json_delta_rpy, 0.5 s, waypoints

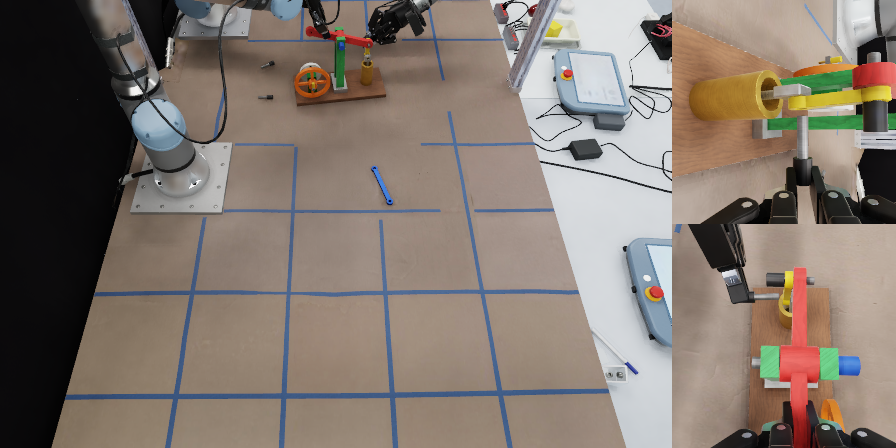R 406 -9 208, 32 6 -94, 13 -99 -2, 13. L 530 73 117, -81 -34 -48, -49 -6 87, 13. Camera 426 -1138 1018, 0 51 -86, 100 -1 0

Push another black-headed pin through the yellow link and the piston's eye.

{"right": {"position": {"x": -0.2, "y": 0.1, "z": -0.5}, "rotation": {"roll": -0.1, "pitch": -0.1, "yaw": 0.1}, "grip": 0.00}, "left": {"position": {"x": 1.9, "y": -6.0, "z": -2.0}, "rotation": {"roll": -4.3, "pitch": -0.9, "yaw": -1.6}, "grip": 0.00}}
